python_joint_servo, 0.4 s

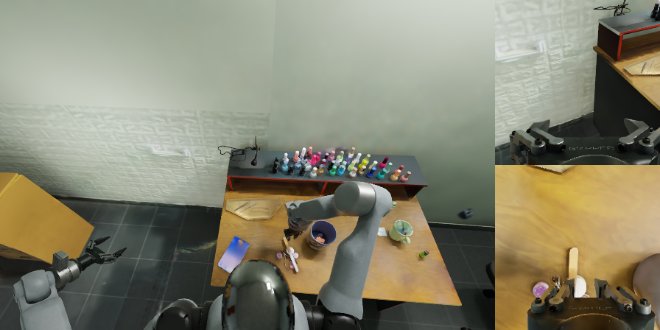R joints -118 -76 47 110 160 -27 14, 390 -185 82, 0 0 -100, 31 -95 0, 28. L joints 135 -39 -113 -91 -41 24 75, 307 589 284, 73 -39 -57, -47 -88 0, 102. Camera -69 2 1272, 62 2 -78, 0 -100 -3
right.servo_j([-2.065, -1.334, 0.816, 1.924, 2.784, -0.465, 0.242])
right.gripper.move(0.028)
left.servo_j([2.354, -0.685, -1.967, -1.591, -0.709, 0.416, 1.311])
left.gripper.move(0.102)

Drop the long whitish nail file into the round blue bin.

right.servo_j([-2.136, -1.282, 0.884, 1.910, 2.813, -0.449, 0.345])
right.gripper.move(0.027)
